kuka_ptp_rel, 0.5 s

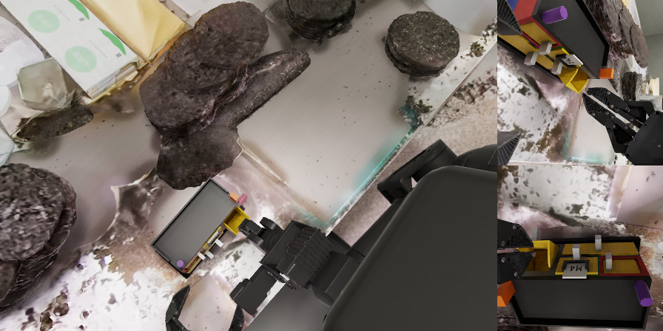R joints -12 -20 84 -113 103 81 84, 272 -16 128, 48 3 -88, 87 8 48, 6. L joints -65 49 -157 -91 39 -50 28, 227 118 100, 40 -81 -43, -90 -44 0, 108. Camera 178 68 946, 22 -23 -95, -72 -69 0

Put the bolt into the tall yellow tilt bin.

R: PTP_REL {A1 -0.12, A2 0.08, A3 0.05, A4 0.28, A5 -0.92, A6 0.07, A7 -0.82}
R: GRIP(0.0)
L: GRIP(107.9)
